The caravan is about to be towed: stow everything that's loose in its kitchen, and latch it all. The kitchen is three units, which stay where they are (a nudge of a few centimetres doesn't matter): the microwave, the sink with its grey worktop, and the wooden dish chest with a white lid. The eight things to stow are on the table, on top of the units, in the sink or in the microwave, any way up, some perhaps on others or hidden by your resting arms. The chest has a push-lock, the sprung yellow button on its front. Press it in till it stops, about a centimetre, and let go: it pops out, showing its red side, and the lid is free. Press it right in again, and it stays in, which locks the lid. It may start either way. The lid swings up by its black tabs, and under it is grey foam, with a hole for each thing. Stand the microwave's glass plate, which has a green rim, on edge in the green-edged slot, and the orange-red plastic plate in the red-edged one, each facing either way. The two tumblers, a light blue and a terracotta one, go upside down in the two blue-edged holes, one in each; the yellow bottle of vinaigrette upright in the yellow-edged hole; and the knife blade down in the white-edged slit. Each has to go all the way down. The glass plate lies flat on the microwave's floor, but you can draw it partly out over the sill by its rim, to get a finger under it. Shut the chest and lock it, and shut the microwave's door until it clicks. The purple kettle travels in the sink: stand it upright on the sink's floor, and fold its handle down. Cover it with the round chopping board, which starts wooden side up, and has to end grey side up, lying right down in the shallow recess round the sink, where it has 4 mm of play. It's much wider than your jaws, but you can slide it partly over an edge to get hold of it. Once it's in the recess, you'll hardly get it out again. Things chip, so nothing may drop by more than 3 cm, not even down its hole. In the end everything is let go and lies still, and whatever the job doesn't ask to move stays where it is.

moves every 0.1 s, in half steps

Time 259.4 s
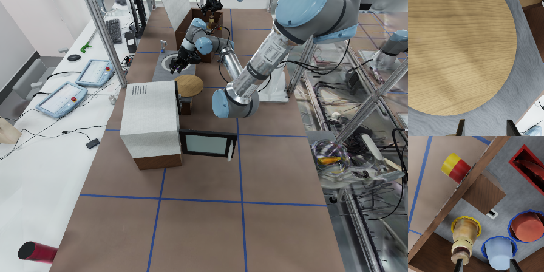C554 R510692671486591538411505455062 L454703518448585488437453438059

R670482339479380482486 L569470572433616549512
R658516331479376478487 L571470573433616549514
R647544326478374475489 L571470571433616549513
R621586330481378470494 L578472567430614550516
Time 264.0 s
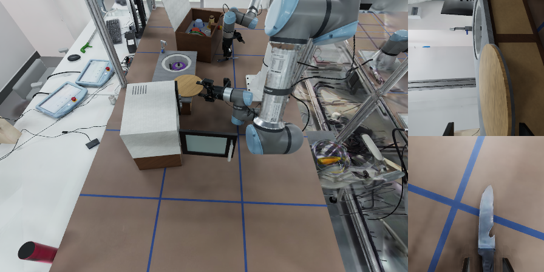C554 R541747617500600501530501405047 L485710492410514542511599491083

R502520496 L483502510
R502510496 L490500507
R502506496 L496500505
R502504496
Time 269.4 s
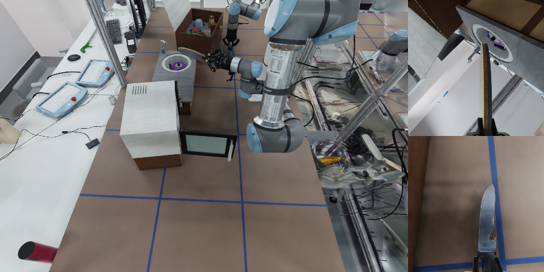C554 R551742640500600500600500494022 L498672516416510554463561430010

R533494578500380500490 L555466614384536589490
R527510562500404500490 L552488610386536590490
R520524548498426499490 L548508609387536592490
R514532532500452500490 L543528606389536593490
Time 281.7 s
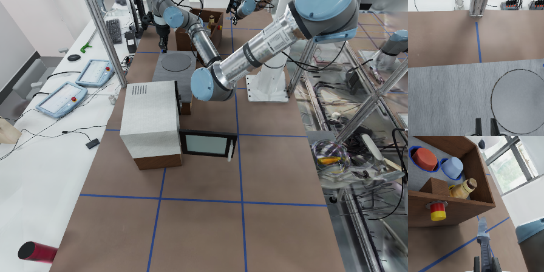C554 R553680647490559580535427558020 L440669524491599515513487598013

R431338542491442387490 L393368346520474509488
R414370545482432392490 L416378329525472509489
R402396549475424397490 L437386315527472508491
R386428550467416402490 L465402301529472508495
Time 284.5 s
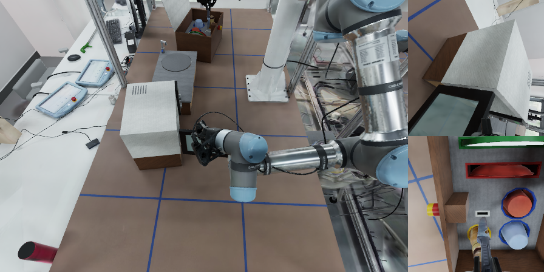C554 R507678666511593536404500528020 L490666374446560559462420546000

L606600438511488500500
L574568456506492501500
L548542471504494500500
L527524483
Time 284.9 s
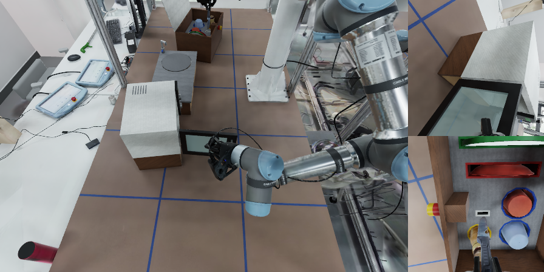C554 R507678666511593536404500528020 L500675369443557559461418542000

L515512491
L509508495
L505504498
L505504498
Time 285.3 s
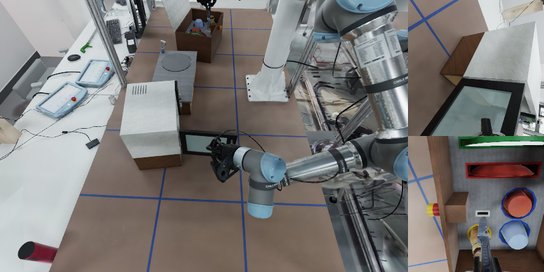C554 R507678666511593536404500528020 L501677368443557559460418541000

L503502499
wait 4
R499502502
R500504504501500498490
R500508504
R500512504
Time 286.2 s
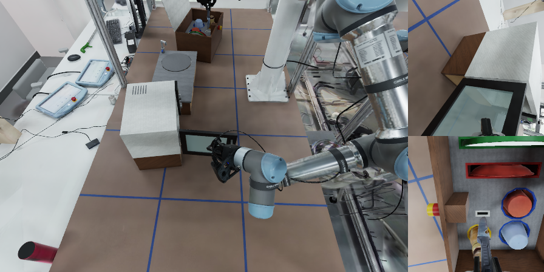C554 R507678666511593536404501528020 L501677368443557558460418541000

R501516503
R501520503
R502522501
R500522500
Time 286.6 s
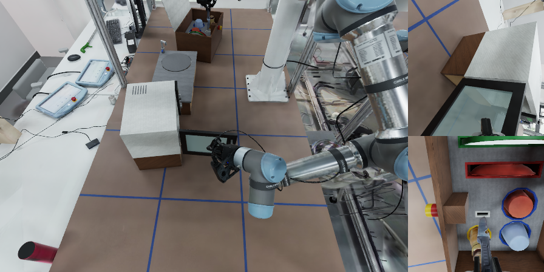C554 R506680666511593536404501528020 L501677368443557559460418541000

R500522500
R500522500
R502518501
R502514501
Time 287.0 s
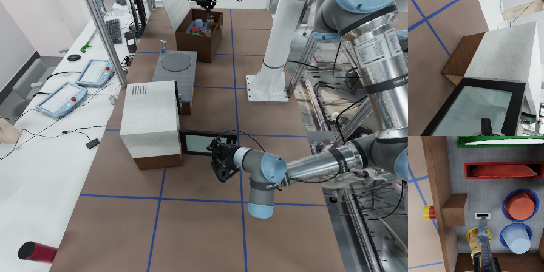C554 R506682666511593536404501528020 L501677368443557559460418541000

R502510501
R502506501
R502504501
hold
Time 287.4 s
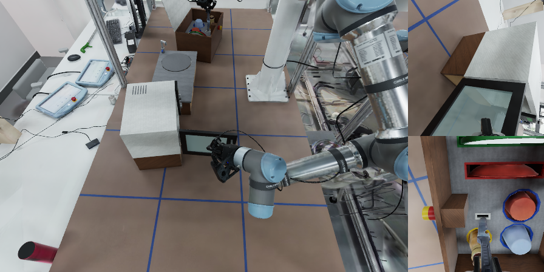C554 R506683666511593536404501528020 L501677368443557559460418541000

hold
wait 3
R499508502 L502500525
R497514501 L504500550500502500500
R495530502 L505500557
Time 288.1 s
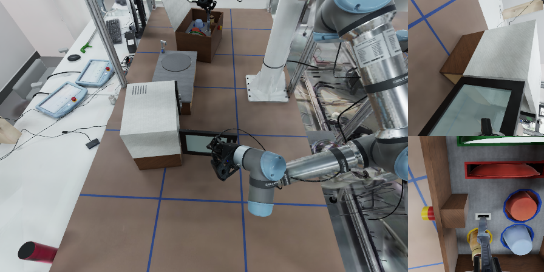C554 R507684666512593536404501528020 L501677370443557559460418541000

R495542502 L505500557
R495558502 L504500550
R495570502 L505500544
R495580502 L504500541
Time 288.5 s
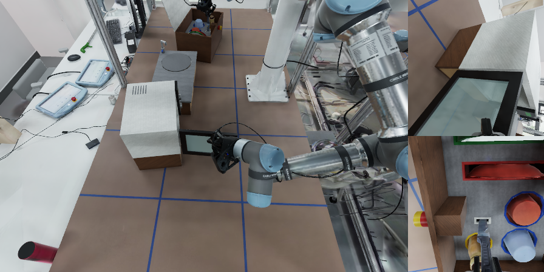C554 R506690666512592536404501528020 L502677377443557559461418541000

R497586501 L502500540
R497576501 L500500559498496499500
R500564500 L500500579
R500550500 L489500604500492500500
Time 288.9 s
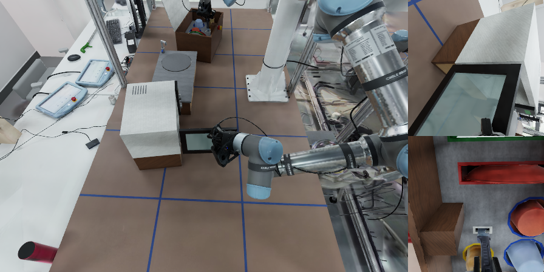C554 R506700667512592536404501528020 L502677384443557558460418541000

R500540500 L478500624500492500500
R498528499 L461500634500490500500
R498518499 L448500639500490500500
R498510499500498500515 L429500635500490500500
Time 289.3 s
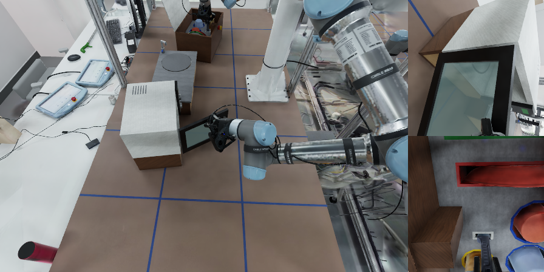C554 R506703667512592536404501528020 L498677399441557556458418540000

R499504497500498500515 L414500630500490500500
R499502497500500500515 L398500612500490500500
R501500498500500500515 L387500597500490500500
R500500500500500500513 L388498571500492500500
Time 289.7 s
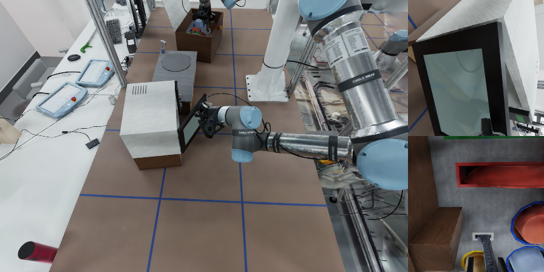C554 R506704667512592536404501528035 L486677413438558554457418538000

L391498548500492500500
L411498528500494500500
L429498517
L443498510
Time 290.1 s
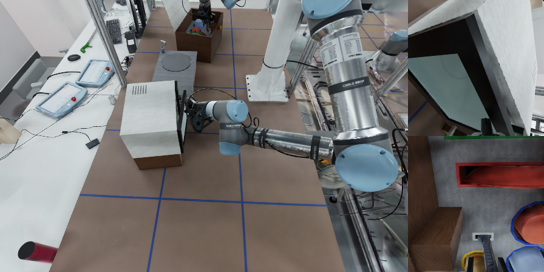C554 R506704667512592536404501528035 L475677417437557552456418537000

L454500506
L466500503
L478500501
L487500501
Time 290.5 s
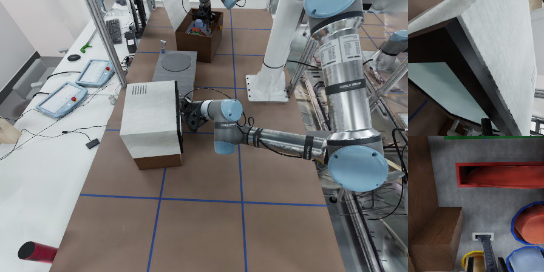C554 R506704667512592536404501528035 L471677418437557552456418537000

L492500499
L496500500
hold
hold
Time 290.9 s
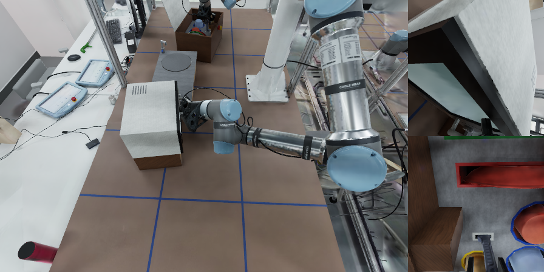C554 R506704667512592536404501528035 L471677418437558552456418537000

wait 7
R498468495 L518500499
R498436490 L539500502
R490390487 L559490495500498500540
R485356485 L576484492500498500540
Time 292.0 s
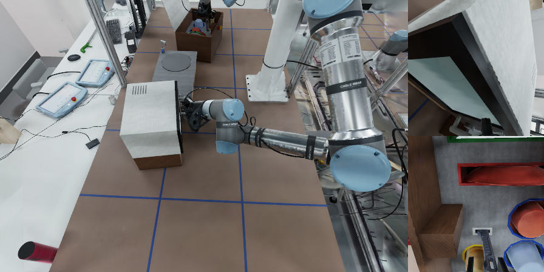C554 R505697666512592536404501528035 L474676418437558552456418537000

R449336486496496500500 L573474484500498500540
R419326486493494501500 L565468476500500500540
R387324487488494501500 L548474480500500500540
R369324486486494502500 L532480486500500500540
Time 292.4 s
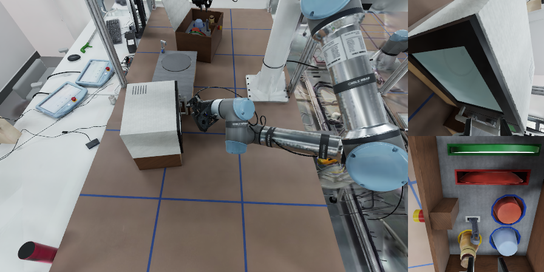C554 R497677664511593534404501526035 L481673416436558551455418536040

R359324488483496503506 L519488491500500500540
R353322486481496505506 L511492496500500500540
R352320485477498507506 L505496498500500500537
R350320484474500508506 L504498500500500500523
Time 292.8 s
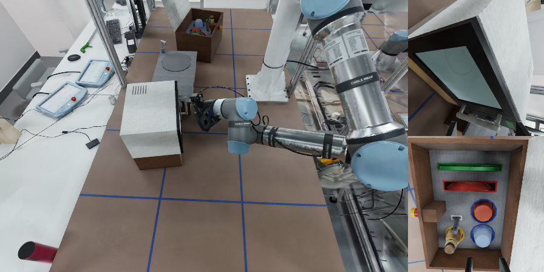C554 R479656663509596527403502525040 L483672415436558551455418536079

R350320484472504509500 L503498499500500500510
R349320481469506510500 L503500499500500500507
R345324480467508510500
R340328477465508511500
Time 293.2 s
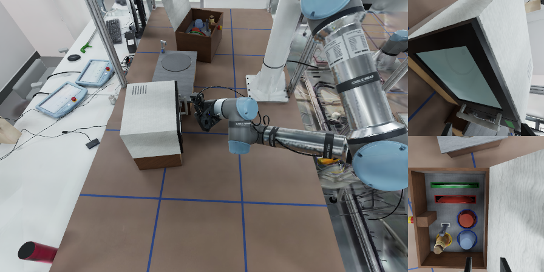C554 R461636661505599515404501527041 L483672415436558551455418536087

R333356472469506510500
R326384469472504509500
R341424469479500508500
R358456470486498507500
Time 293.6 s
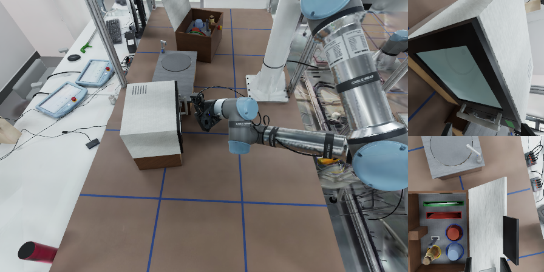C554 R441621657502600503404501529041 L483672415436558551455418536087

R400478478491498505500
R437490485495498502500
R465494491
R483496495
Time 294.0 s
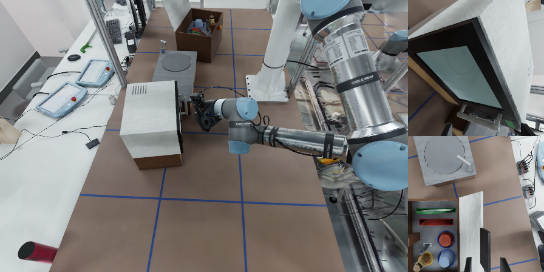C554 R432619655501600500404501528041 L483672415436558551455418536087

R491496496
R495498498
R497498497
hold
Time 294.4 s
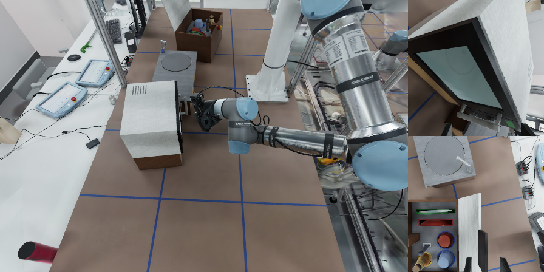C554 R431619655501600500404501528041 L483672415436558551455418536087

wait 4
R502518501
R502536501
R501554503
R502568501
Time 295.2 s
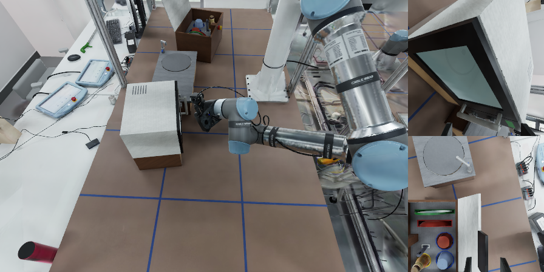C554 R431622655500600500404500528041 L483672415436558551455418536087

R502572501500500500494
R502572501500500500494
R517550497502500505490
R534530491505500509490
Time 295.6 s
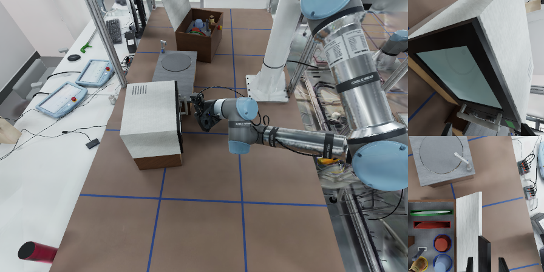C554 R431629655499600500404499528035 L483672415436558551455418536087

R550512487508500512490
R559500485509500515492
R572494480512502518493
R582492477513502521494
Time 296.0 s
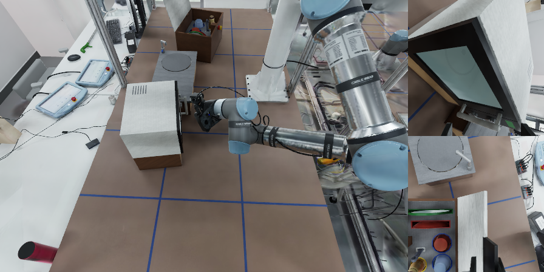C554 R438629653493600503404492528027 L483672415436558551455418536087

R611492470516502529500
R636494464519502537500
R659502457521502542500
R672510451524502545500
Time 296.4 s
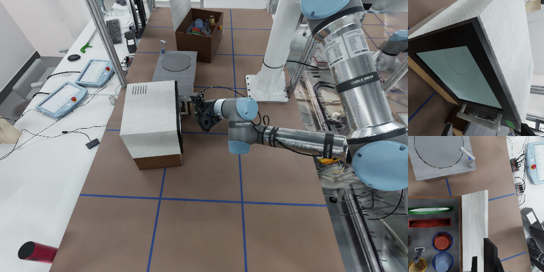C554 R453628649479597511407477527025 L483672415436558551455418536087

R679526450523504547500
R681536451522504549500
R679552452522504549500
R673564454524504550500
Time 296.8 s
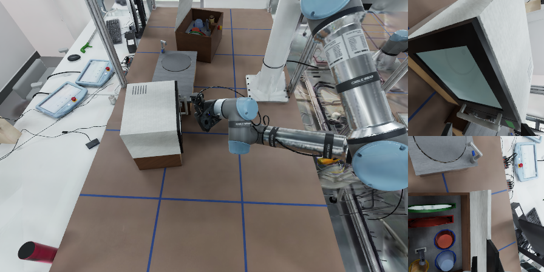C554 R474632642461589522414456525025 L483672415436558551455418536087

R666578455523506552500
R661590457523506552500
R651602460521506551500
R644612461521506551500
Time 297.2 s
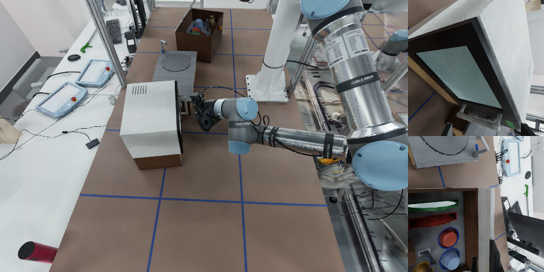C554 R494644637444577532426437522025 L483672415436558551455418536087

R632624464520504553500
R621634464520504553500
R607646466519504550500
R598654467519502550500
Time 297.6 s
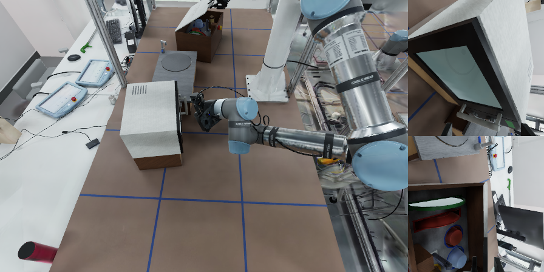C554 R508660634432560541441421518025 L483672415436558551455418536087

R581660470517502540500
R570664474516502533500
R552646481511502525500
R538626488508502517500
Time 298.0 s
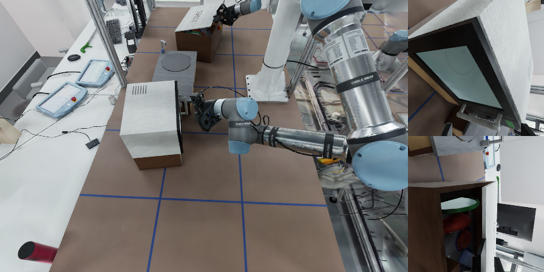C554 R517679631424547546454412514025 L483672415436558551455418536087

R527606494506504511506
R519592497505504509506
R514584498506504507510
R512578499504504506510
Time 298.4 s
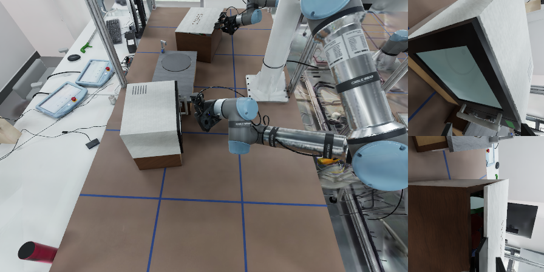C554 R519691630423542548458410513030 L483672415436558551455418536087

R508558497503502503506
R505540498
R503524499
R503512499
